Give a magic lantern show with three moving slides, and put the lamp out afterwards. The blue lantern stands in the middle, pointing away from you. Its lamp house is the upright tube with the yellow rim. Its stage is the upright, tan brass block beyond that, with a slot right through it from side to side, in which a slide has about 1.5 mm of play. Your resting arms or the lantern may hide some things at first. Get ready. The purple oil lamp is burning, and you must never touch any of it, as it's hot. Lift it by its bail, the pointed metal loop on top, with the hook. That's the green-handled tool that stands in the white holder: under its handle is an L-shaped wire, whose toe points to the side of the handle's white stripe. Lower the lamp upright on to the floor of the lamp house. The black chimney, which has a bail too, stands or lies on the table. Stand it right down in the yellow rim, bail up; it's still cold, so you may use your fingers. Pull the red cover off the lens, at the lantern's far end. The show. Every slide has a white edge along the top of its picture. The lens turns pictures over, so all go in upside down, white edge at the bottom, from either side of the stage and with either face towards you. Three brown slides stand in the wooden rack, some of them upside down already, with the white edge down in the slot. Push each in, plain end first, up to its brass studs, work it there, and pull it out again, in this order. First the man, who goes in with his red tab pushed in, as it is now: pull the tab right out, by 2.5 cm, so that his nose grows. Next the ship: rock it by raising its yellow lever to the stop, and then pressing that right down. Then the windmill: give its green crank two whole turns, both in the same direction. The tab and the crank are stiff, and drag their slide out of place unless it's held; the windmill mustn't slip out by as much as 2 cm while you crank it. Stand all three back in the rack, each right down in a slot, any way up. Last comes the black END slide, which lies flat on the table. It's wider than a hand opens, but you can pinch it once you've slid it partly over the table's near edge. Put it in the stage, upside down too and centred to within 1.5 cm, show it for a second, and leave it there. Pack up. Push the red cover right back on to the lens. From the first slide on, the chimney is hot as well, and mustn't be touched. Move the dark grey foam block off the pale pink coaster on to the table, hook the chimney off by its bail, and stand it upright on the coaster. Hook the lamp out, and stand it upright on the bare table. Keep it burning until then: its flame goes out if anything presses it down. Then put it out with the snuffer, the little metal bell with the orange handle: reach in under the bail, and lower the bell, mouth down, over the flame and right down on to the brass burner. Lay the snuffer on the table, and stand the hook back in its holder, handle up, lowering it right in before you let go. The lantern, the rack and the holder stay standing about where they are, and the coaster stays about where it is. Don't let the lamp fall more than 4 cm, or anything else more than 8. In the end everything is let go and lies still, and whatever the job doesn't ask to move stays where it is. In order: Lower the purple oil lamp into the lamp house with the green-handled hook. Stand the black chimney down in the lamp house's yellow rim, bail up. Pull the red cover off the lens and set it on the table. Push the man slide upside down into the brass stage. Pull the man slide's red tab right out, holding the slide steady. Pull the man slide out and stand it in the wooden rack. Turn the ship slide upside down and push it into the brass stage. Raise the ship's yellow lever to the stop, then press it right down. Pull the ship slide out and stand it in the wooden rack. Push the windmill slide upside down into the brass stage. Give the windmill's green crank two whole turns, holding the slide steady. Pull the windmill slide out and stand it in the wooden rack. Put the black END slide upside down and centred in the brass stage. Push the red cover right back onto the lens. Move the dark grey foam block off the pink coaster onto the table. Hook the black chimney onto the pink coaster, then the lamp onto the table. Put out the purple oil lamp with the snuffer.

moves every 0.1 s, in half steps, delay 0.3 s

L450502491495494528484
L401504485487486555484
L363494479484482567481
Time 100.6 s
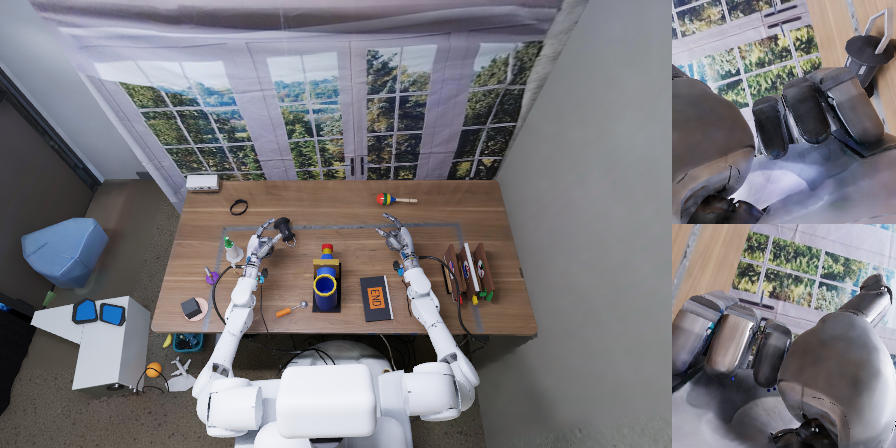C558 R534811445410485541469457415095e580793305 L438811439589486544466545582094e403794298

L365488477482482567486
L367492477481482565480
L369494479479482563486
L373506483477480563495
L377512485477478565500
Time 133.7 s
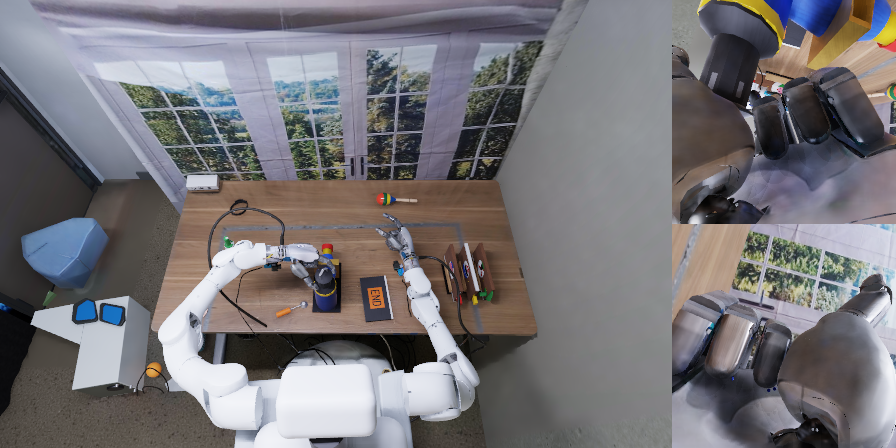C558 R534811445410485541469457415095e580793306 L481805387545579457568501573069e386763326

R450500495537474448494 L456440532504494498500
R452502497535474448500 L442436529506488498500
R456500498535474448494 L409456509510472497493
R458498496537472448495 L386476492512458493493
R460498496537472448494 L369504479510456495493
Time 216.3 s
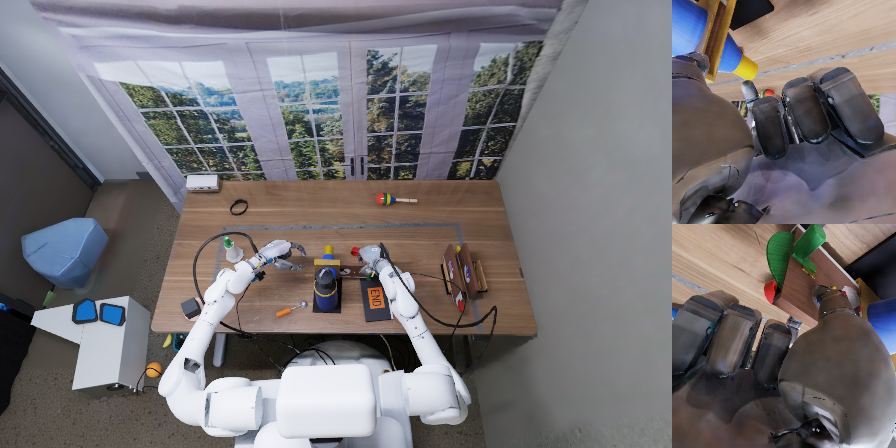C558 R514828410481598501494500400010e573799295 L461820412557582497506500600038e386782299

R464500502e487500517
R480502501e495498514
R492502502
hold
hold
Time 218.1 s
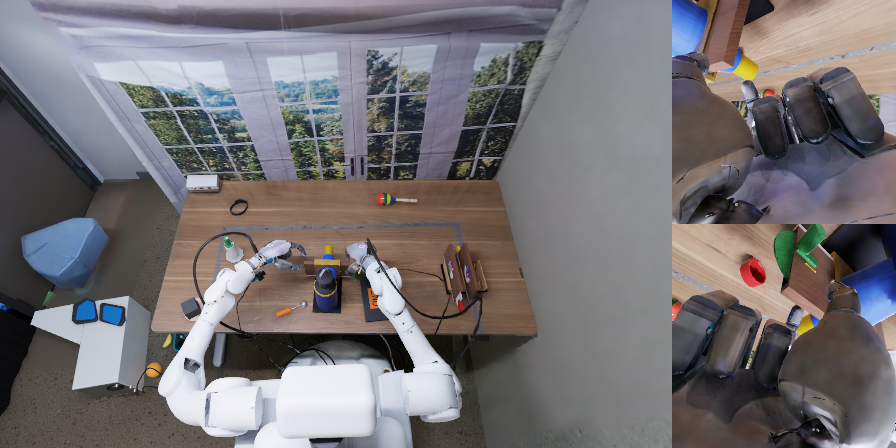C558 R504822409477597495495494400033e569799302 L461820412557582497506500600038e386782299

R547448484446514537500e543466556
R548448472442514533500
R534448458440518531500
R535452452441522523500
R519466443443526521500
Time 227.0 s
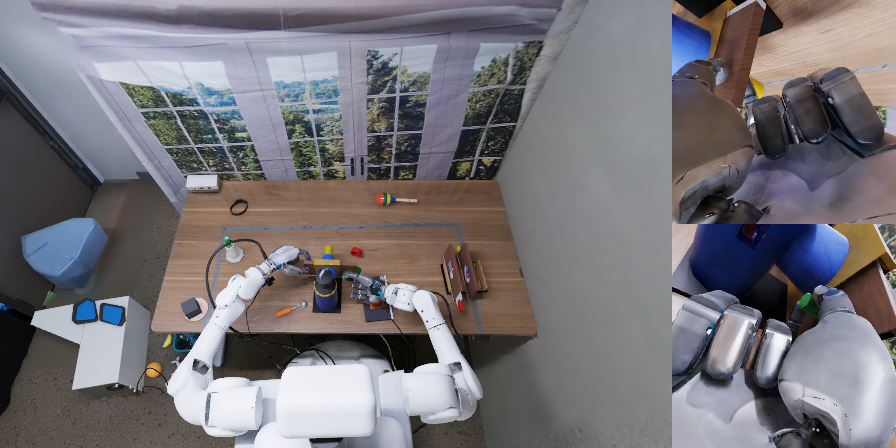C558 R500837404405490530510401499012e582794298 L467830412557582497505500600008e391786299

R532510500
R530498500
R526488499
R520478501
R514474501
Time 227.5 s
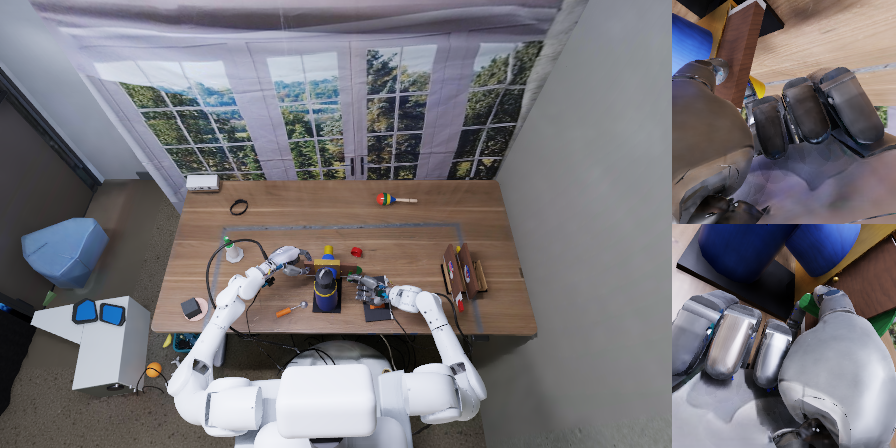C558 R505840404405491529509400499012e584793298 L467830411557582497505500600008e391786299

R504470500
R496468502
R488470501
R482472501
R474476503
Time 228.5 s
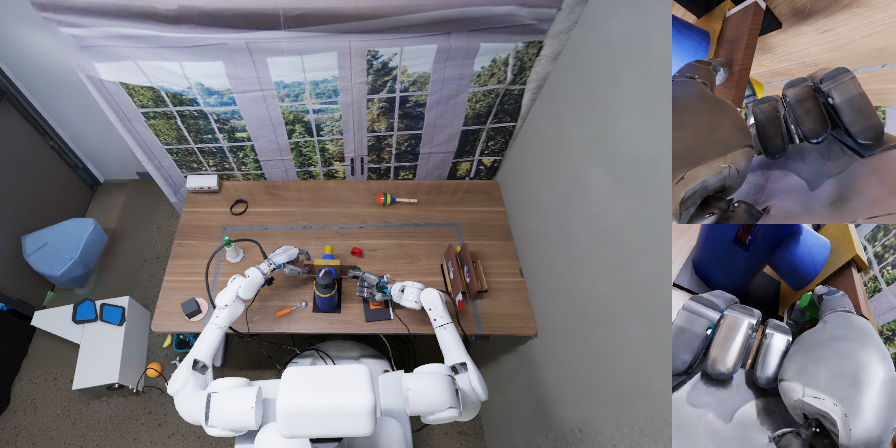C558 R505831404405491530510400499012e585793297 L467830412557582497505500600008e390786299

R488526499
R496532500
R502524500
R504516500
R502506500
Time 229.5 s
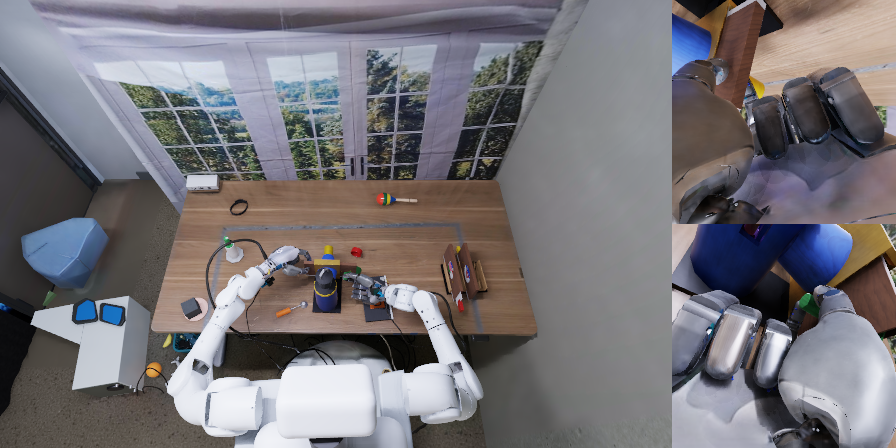C558 R500837404405490530510400499012e582794298 L467830412557582497505500600008e391786299

R500500500500500500517
hold
hold
hold
hold
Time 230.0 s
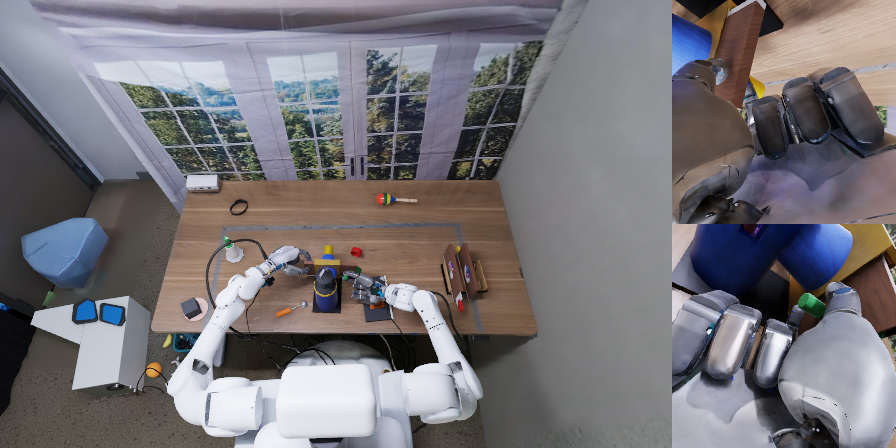C558 R501837404405491530509400499033e583794298 L467830411557582497505500600008e391786299

R531500488502498498500
R563500477
R565468473521488485500
R544430468537476474500
R521406473548468470500
R515408479550466467500
R509420488548464464500
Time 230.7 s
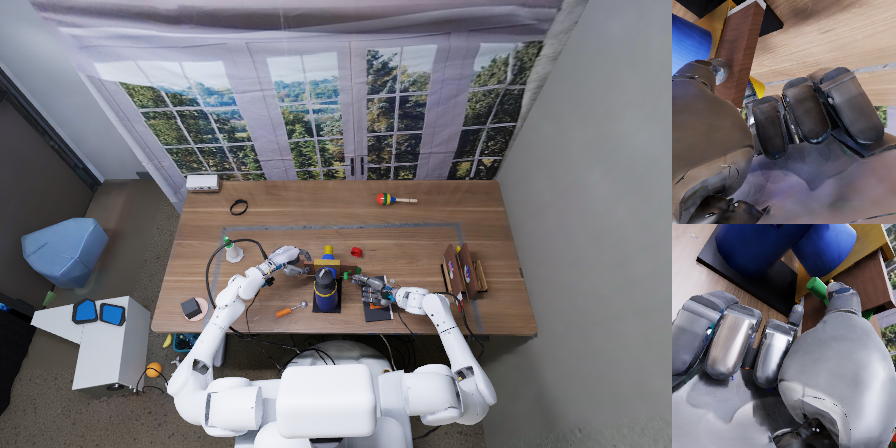C558 R510836400403494526504400494033e589791294 L467830411557582497505500600008e391786299

R504430498546464464500
R495448514544464462500
R487462521542462460500
R479478527540462458500
R476490533538462456500
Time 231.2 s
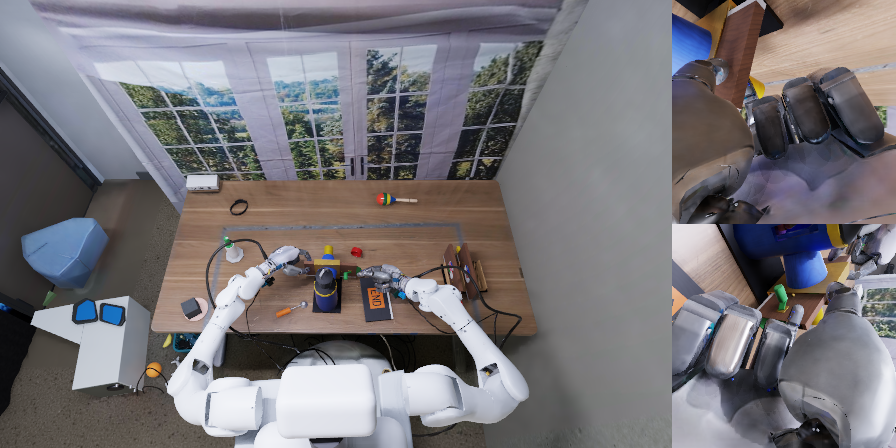C558 R515815397403524496482416448033e605775296 L467830411557582497505500600008e391786299

R470502532536462456500
R470508532536464454500
R469512526537466452500
R471516520535468450500
R471516511530470454500
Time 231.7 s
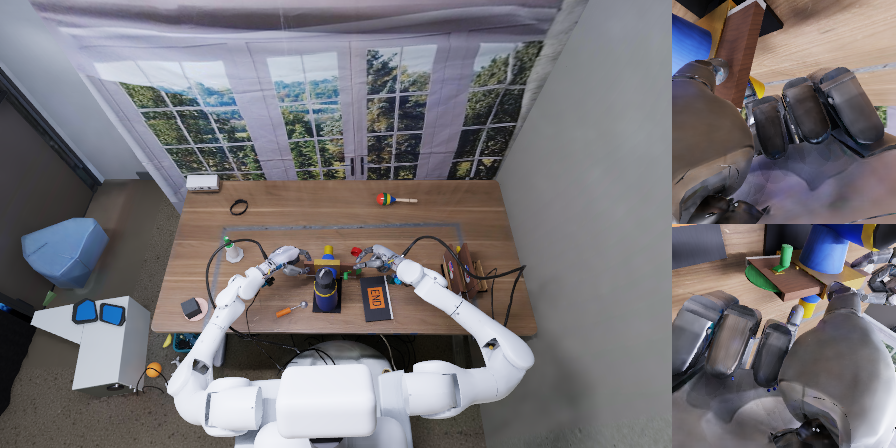C558 R512813405422560483476446419033e609764311 L467830411557582497505500600008e391786299

R474514503526472457500
R480512499522478463500
R482510495518482469500
R486508493518484471500
R488508493518484471500
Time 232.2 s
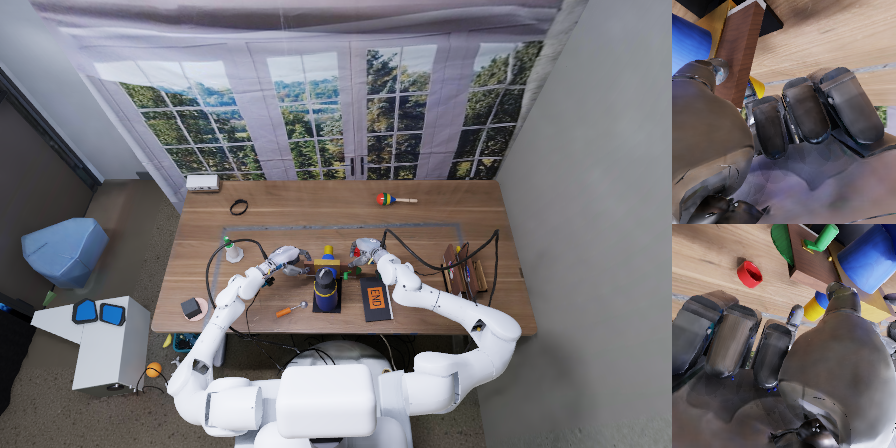C558 R507817411462592492486486402033e603761326 L467830411557582497505500600008e391786299

R490506493509490482500
R494504494
hold
hold
hold
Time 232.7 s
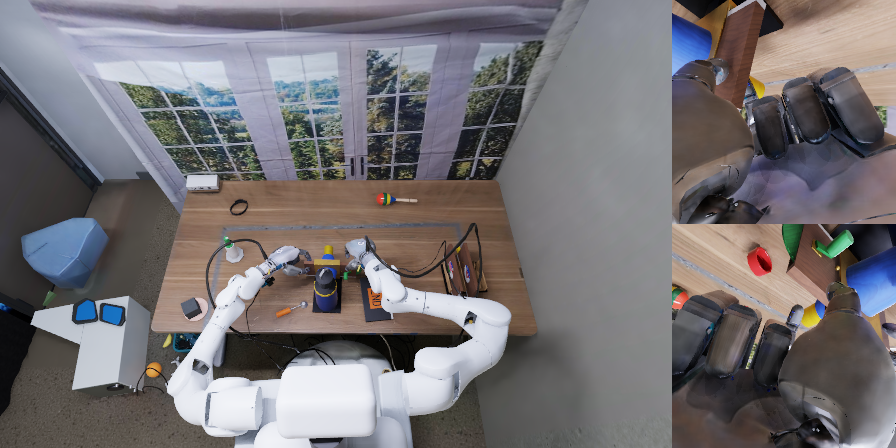C558 R504819410483599501496500400033e599759333 L467830411557582497505500600008e391786299

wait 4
R500516500
R498532500
R496544496
R494544494
R494536496
R496532498
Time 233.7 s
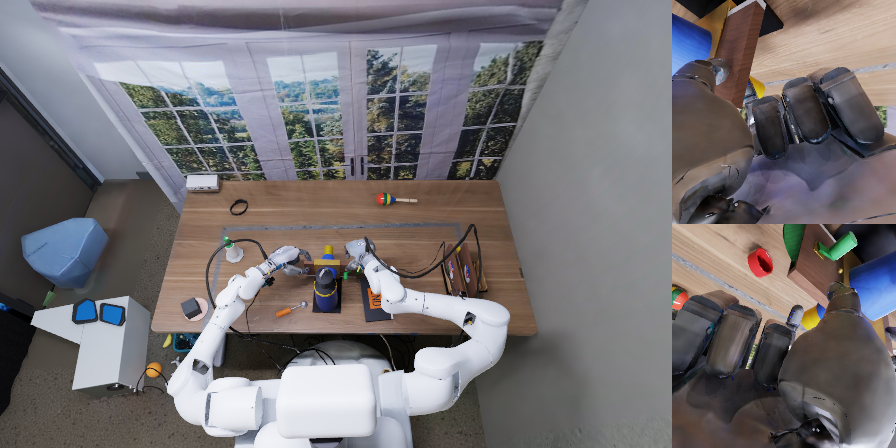C558 R504820411483599502496501400033e599760333 L467830411557582497505500600008e391786299

R496520498498500500466
R498510498498502500466
R498502498500500502493
R498502498500500500493
R498504498498500500493
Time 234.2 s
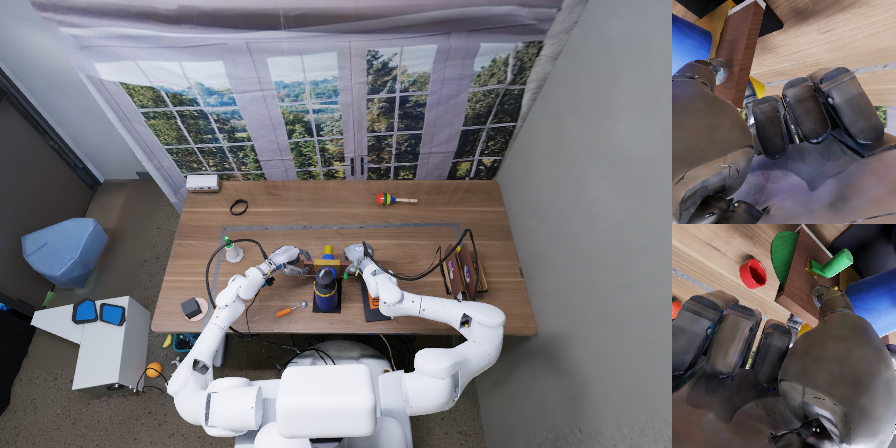C558 R503828410483599501495500400010e597763333 L467830411557582497505500600008e391786299

R500502498
R500502498
hold
hold
hold
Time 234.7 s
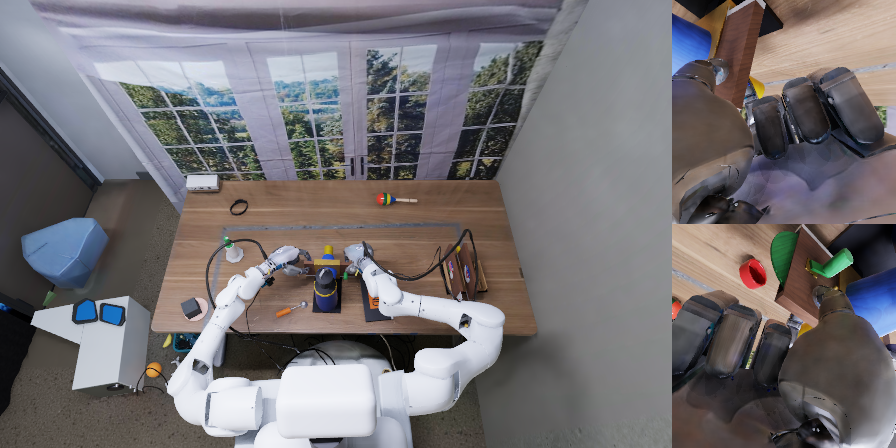C558 R503828411483599501495500400010e597763333 L467830412557582497505500600008e391786299

hold
hold
L500500500500500500531
L500500500500500500531
L500500500500500500518
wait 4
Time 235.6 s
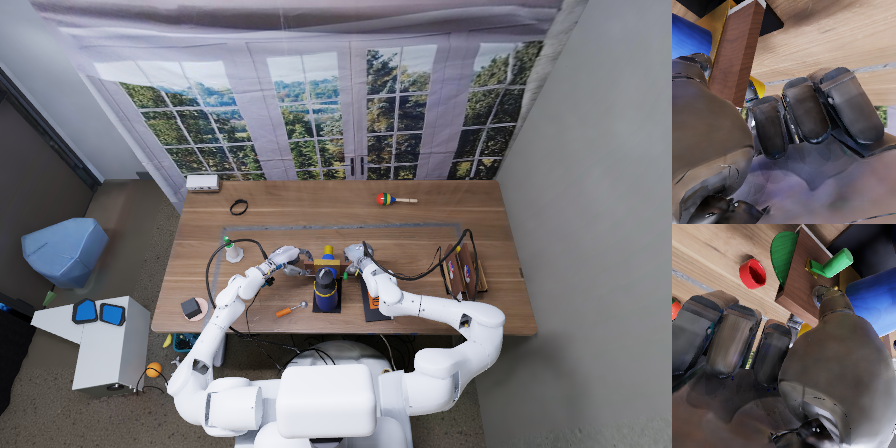C558 R503828411483599501495500400010e597763332 L467830411557582497505500600033e390786299

R524500497 L486480501
R546500496 L472460503
R572500498 L460448506
R582500498 L458448506
R588500501 L472470503
R592498501 L486490503
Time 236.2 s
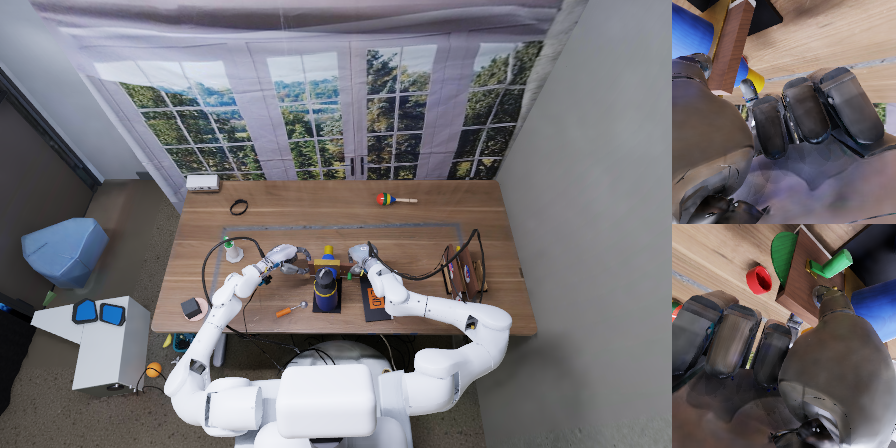C558 R507828410483599500496499400010e600761330 L465827411558582496505500600033e389785298

R594498503
R594496505
R592488507506508492493
R596482507509516486493
R600466505513530475494
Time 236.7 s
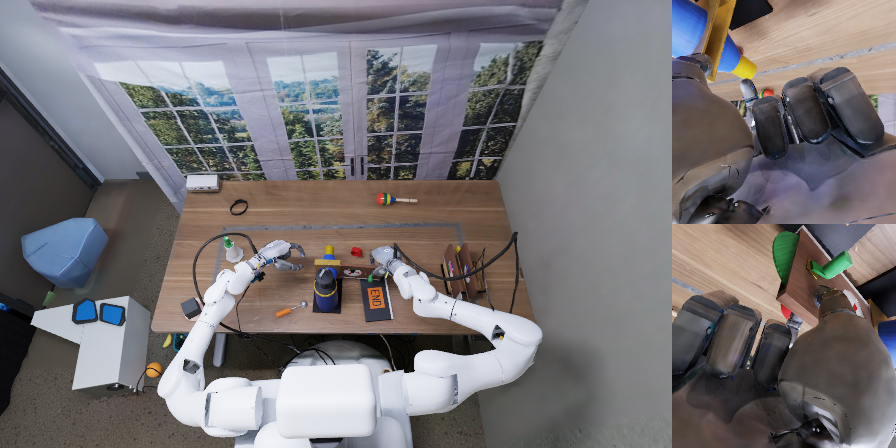C558 R527829408482598499496498400010e612750318 L460820412557582497505500600033e386782298

R606454502518542463494
R592444497522540467494
R587450493521538475494
R585458492519534479494
R576460496519530483494e488574463
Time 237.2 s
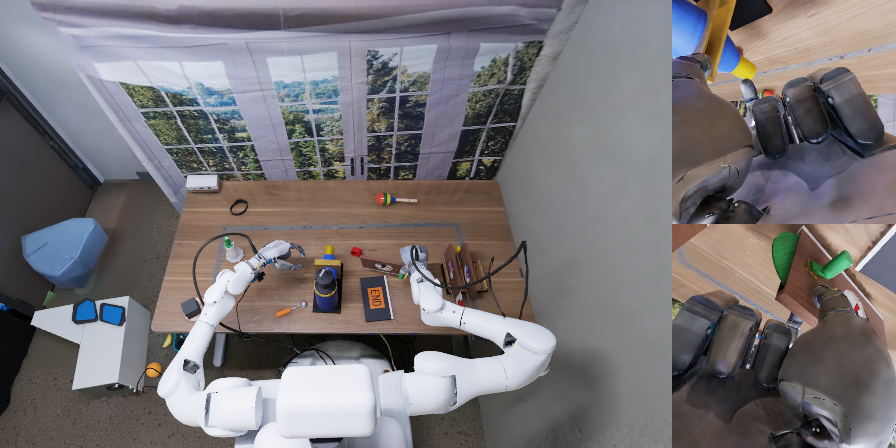C558 R555824408503600508475508404010e616743312 L460820412557582497505500600033e386782298

R584458496521532489494
R610454494525540489494e480594423
R633448491526546493494e478584419
R641448489528546497494
R645450490530548506494
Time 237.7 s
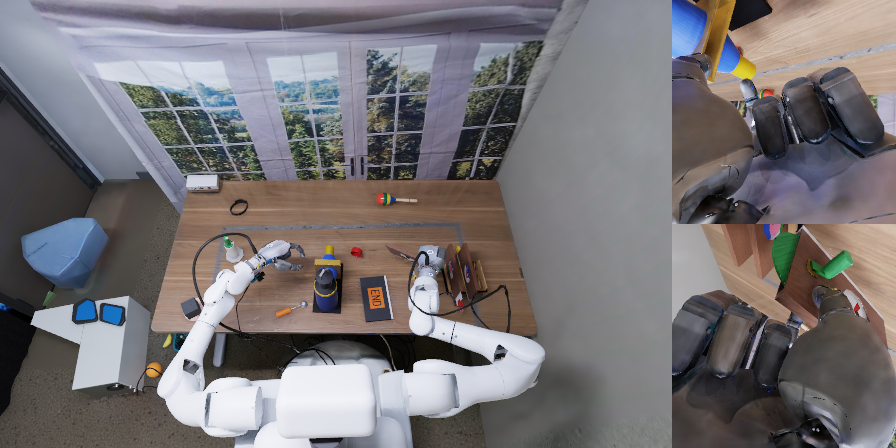C558 R577812407525594521450531419010e613758306 L460820412557582497505500600033e386782298

R641452491529548512494e465562444
R643474486523550525494
R643492482518552535494
R627526477508552540494e454550502
R612556474500550546494e455544522
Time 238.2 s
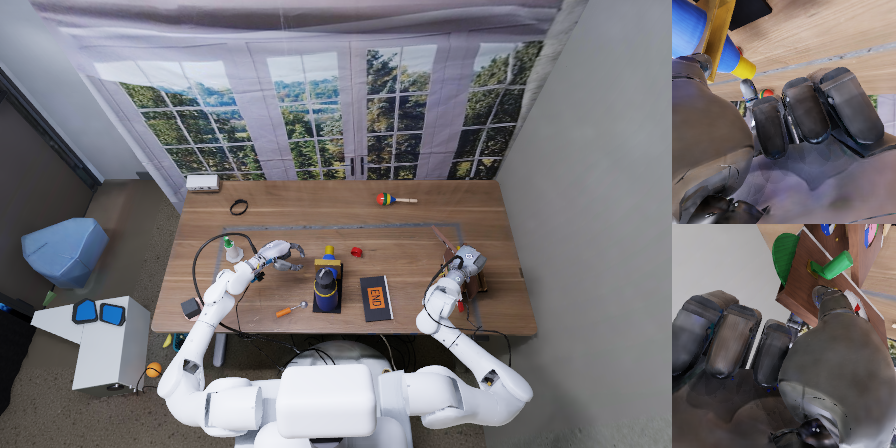C558 R609804404529591528421540453010e606775291 L460820412557582497505500600033e386782298

R583574478492542542494
R565574483490534532494
R536560494495518516494e457534522
R520546499500508504494e444544503
R512518501
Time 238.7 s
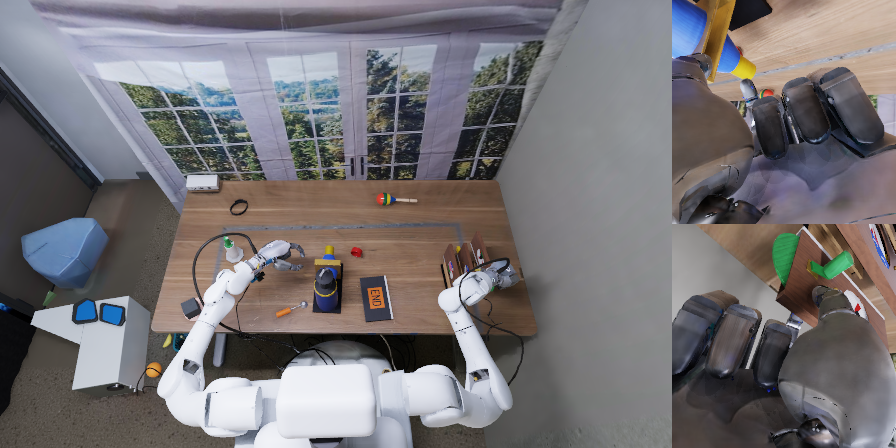C558 R633820397503598518401505489010e596785292 L460820412557582497505500600033e386782298

R514494501
R512488503
R510488503
R510488503
R508490502
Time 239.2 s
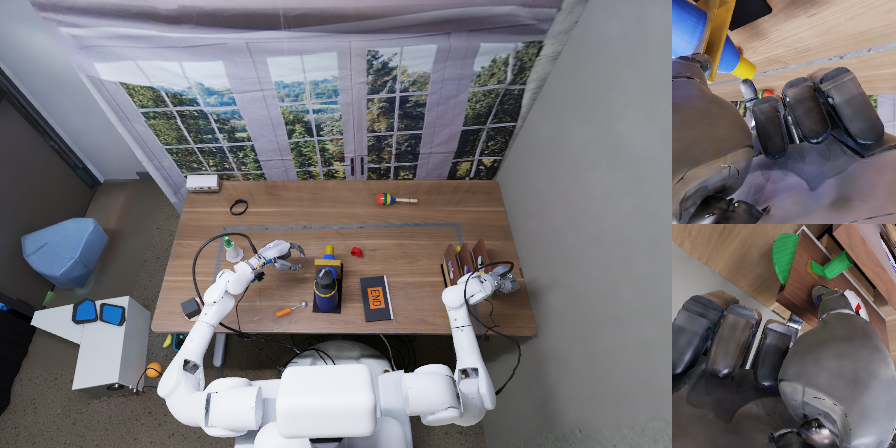C558 R635829396498599516400499494010e589791294 L460820412557582497505500600033e386782298

R504494502
R502496500
hold
hold
hold
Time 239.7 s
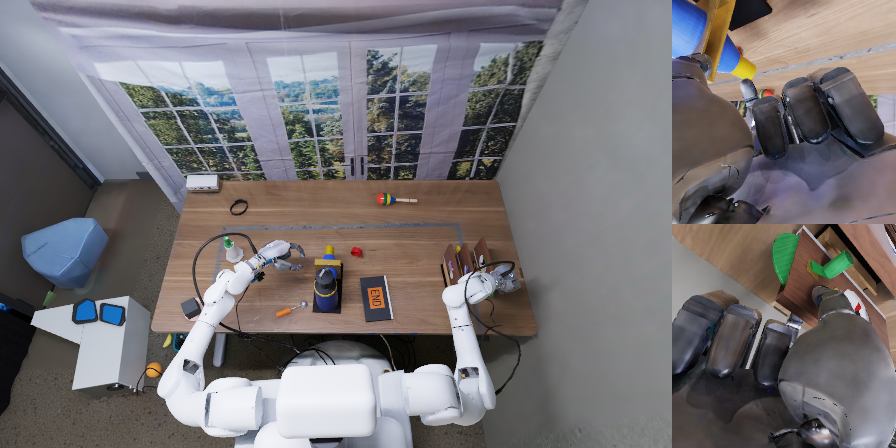C558 R636828396499599517400500495010e589791294 L460820412557582497505500600033e386782298

R500506498496500500494
R500512498494500500494
R498512500e478514509
R496514500e464522504
R498516500
R504510500
R502510500e472514505
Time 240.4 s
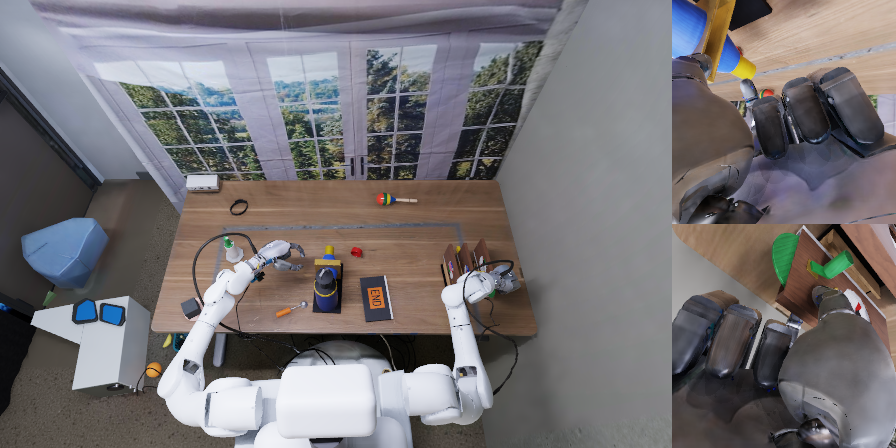C558 R636829396500599514400500495010e587792295 L460820412557582497505500600033e386782298

R500514500e464518504
R500514498
R502510500
R500512502
R500512500e478510507
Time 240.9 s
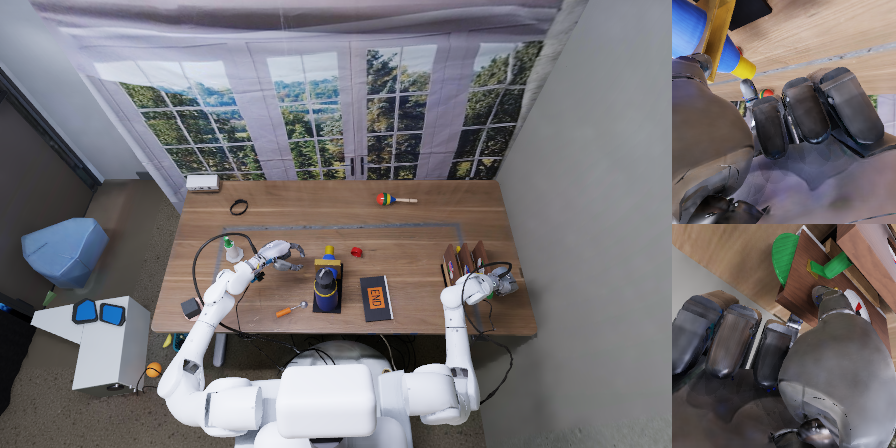C558 R636833396499599514400500495010e580796295 L460820412557582497505500600033e386782298

R500512500e474510507
R500514500
R502510500
R500506502
R500500500
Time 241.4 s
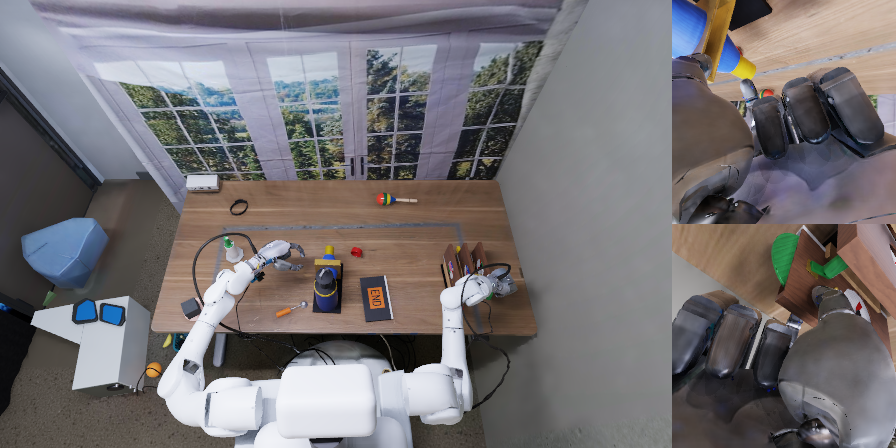C558 R636835396499599515400500495010e577797295 L460820412557582497505500600033e386782298

hold
hold
hold
hold
R500502500500500500528
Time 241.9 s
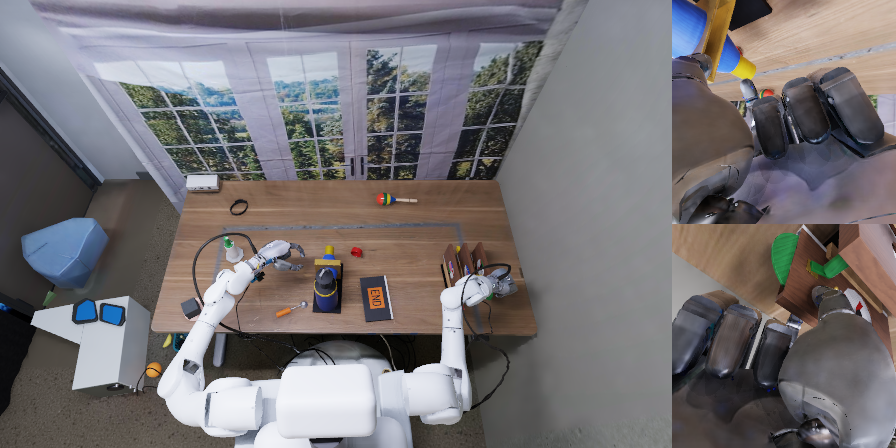C558 R637836396499599515400500495010e576798295 L460820412557582497505500600033e386782298

R500502500500500500528
R500500500500500500517
hold
hold
hold
hold
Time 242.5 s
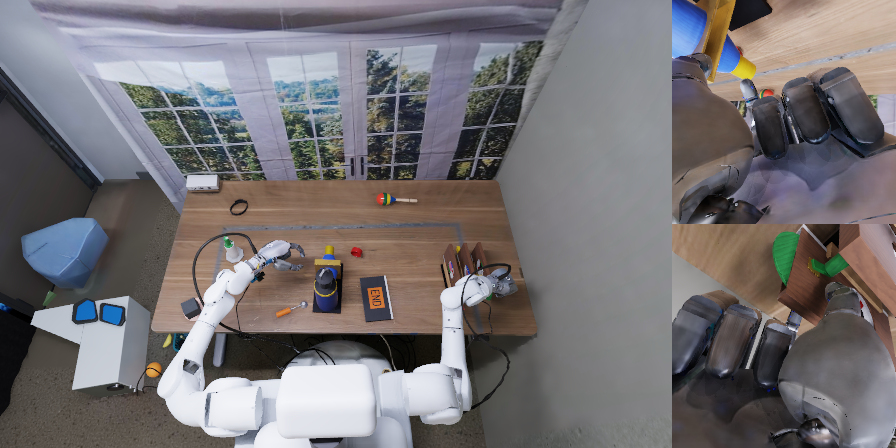C558 R637836396499599515400500495032e576797295 L460820412557582497505500600033e386782298

R498470496
R496440492
R464432502498480498500
R425448510494462500500
R393472512490450499507e522492457
R381486518488444499507
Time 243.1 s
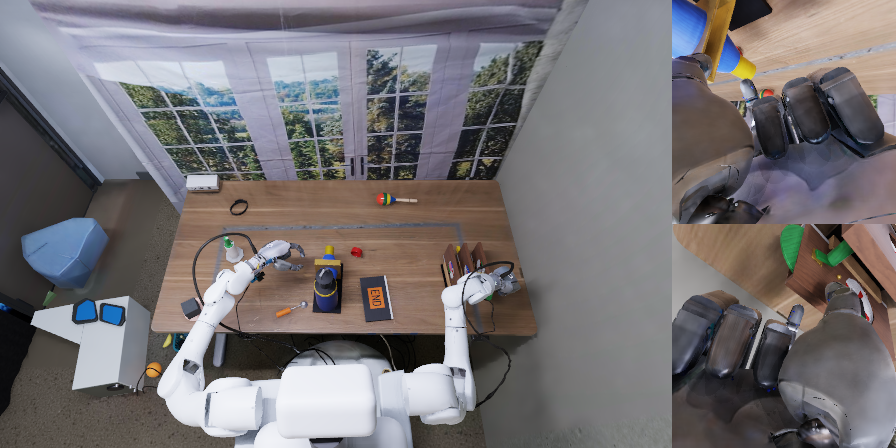C558 R635828395499599514400500493032e579796294 L460820412557582497505500600033e386782298

R373502515486440501507
R377508516488442501500
R379518514486444501505
R379524514486444501500e536478502
R379532514486444503506e537474512
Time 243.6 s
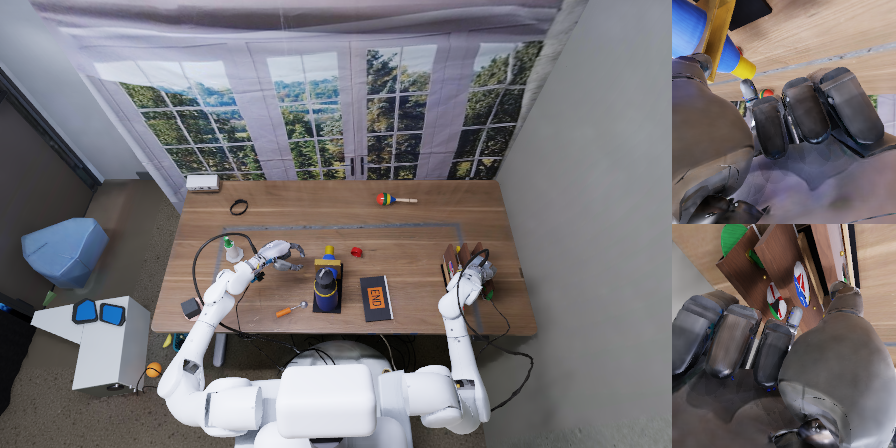C558 R608823400494600503414496449040e586793287 L460820412557582497505500600033e386782298

R381538512486444501505
R383542514486446503500
R385542516486448503500
R387544518486448503500e515480561
R385544518486448503500e510478571
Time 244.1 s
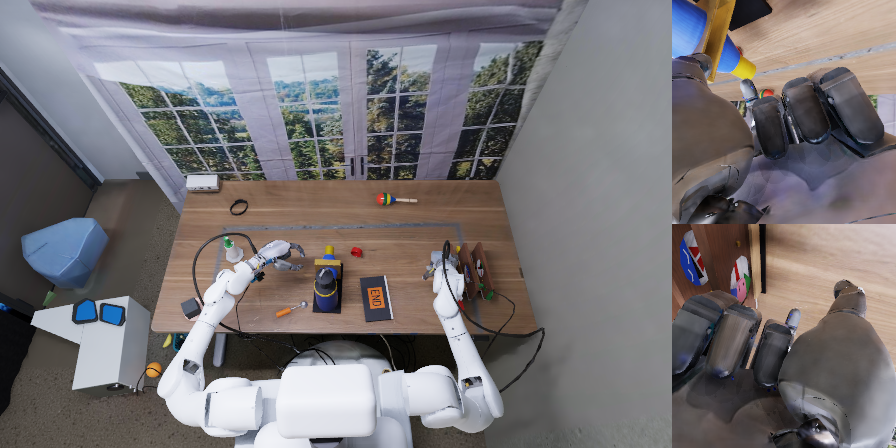C558 R577830403494599487450486415047e592789289 L460820412557582497505500600033e386782298

R397540517488454501500
R403538515490458503500
R417532514490464503500
R425528514490468501500e485486565
R457514510496482500500e496486540
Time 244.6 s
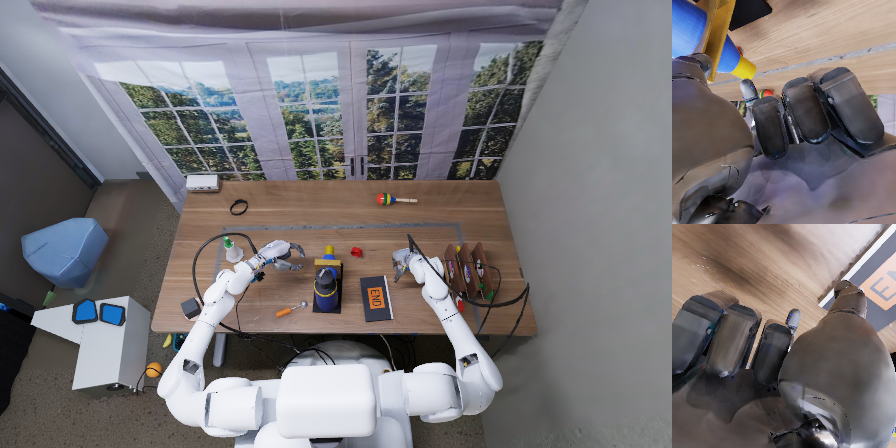C558 R551840407499597474488474404047e594786302 L460820412557582497505500600033e386782298

R488504505500494498500
hold
hold
hold
hold
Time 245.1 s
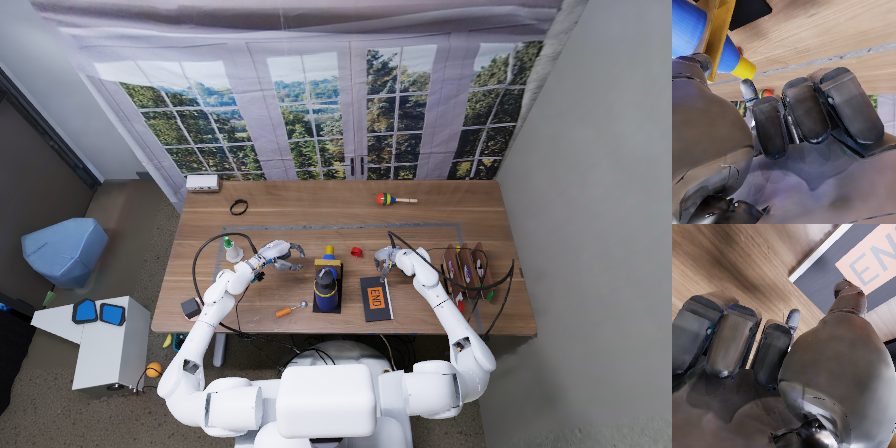C558 R537845409503595469509469405047e591784314 L460820412557582497505500600033e386782298

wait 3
R502516500
R502532498
R500540496
R496544492
R499532482
R499520472
R498510462
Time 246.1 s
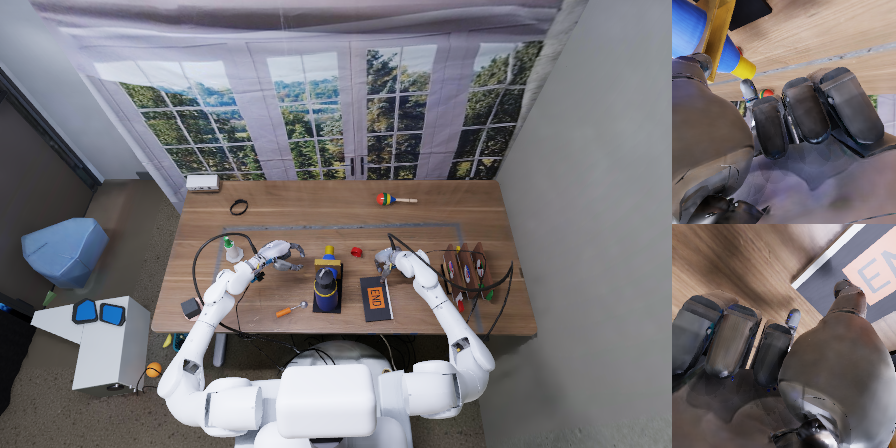C558 R538850410504595470509470405047e590784313 L460820412557582497505500600033e386782298

R498504456
R497504450
R497504448
R499504448
R499504448
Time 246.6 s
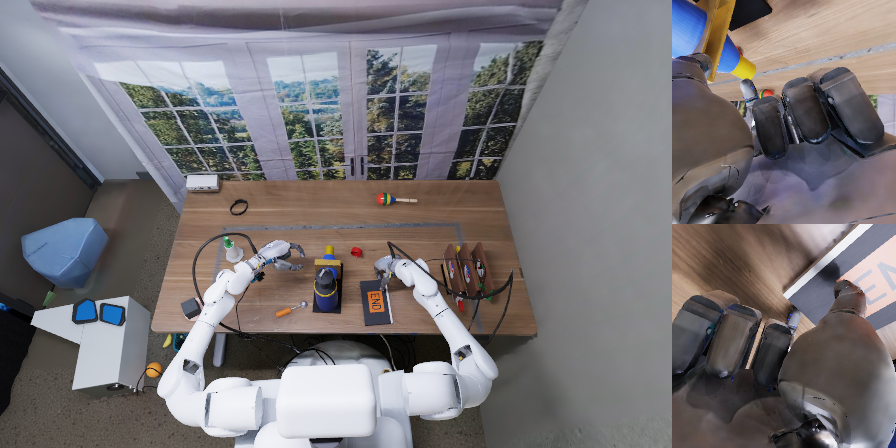C558 R538853404504595470509470405047e592785308 L460820412557582497505500600033e386782298

R499506448
R497504448
R497504448e520490465
R497504448e520488467
R497504448
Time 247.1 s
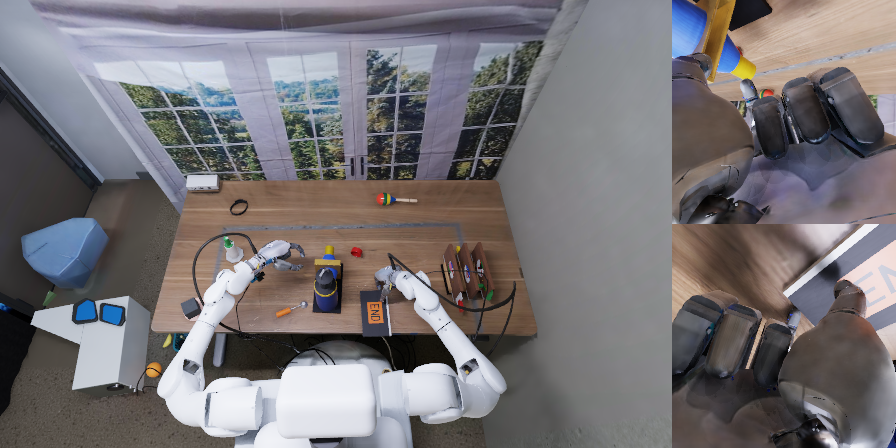C558 R537853392504595470509470405047e595785299 L460820412557582497505500600033e386782298

R495504448
R498504468
R501502486
hold
hold
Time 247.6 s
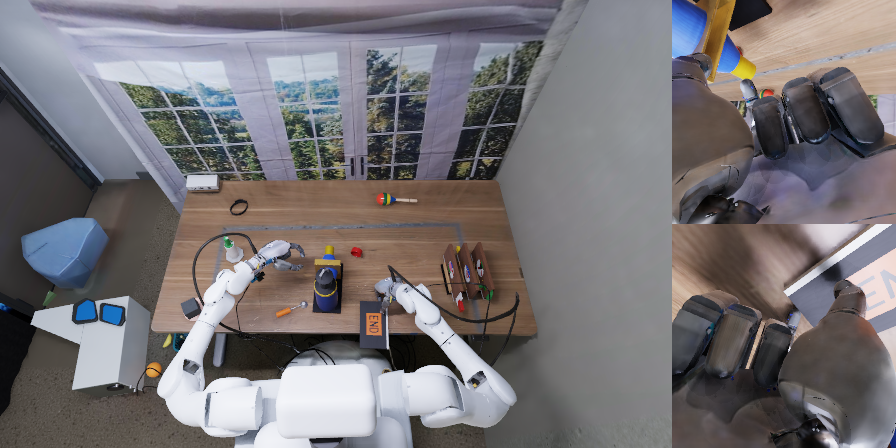C558 R536854380504595469509469405047e599783290 L460820412557582497505500600033e386782298

hold
hold
R500470506 L487454475493492476500
R499442512 L473410450486484453500
R505436550512478495500 L466402432480482453500
R510444581525458489500 L474406421474486459500
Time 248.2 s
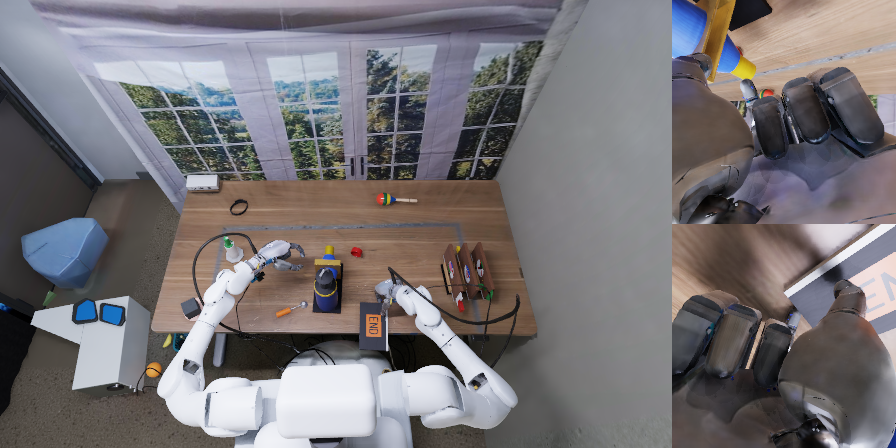C558 R536853379504595469509469406047e600782290 L460818411560580497504501600033e385782296

R519456601531450486505 L489412407466490464500
R516464605533444486505 L497416402462490468500
R520466607533442484506 L512432392453490474500
R522466607533444484500 L524448385447490475500
R520466609533444484500 L542480384443490479505
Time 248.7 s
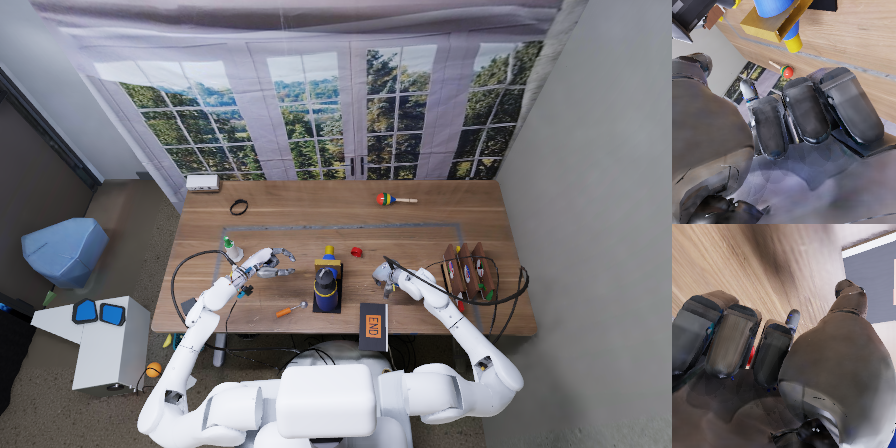C558 R538841394517598489537483409050e603776301 L455793393587548491496525597033e379778275

R518466607533442484500 L552508389439488483505
R518464605531444484500 L563544403443488485500
R515464601529448485500 L568566417448490489500
R510468585525458489500 L574586432450490489500
R509474567519466491500 L575594442456492492500
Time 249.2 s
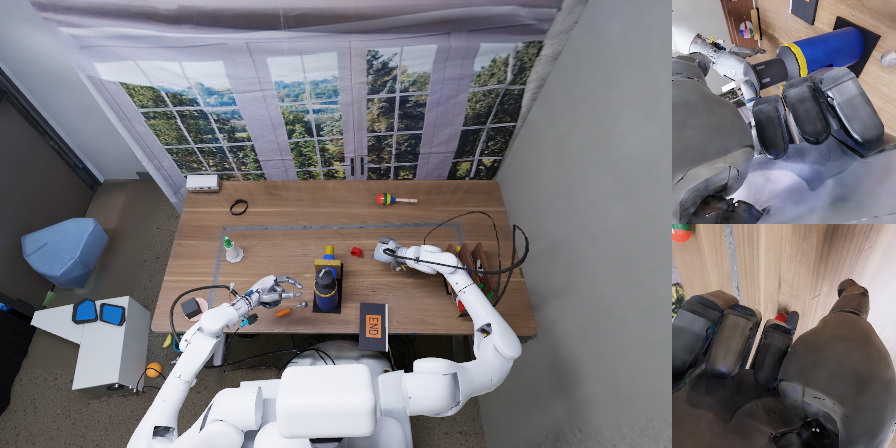C558 R543833420526591531578498438054e603767320 L465787366596521484497570571036e380774257

R502488532508482494500 L574600456460492492500
R499494510 L574604464464492492500
R496500500 L572608470468492492500
L571610474468492492500
L567606478472494495500
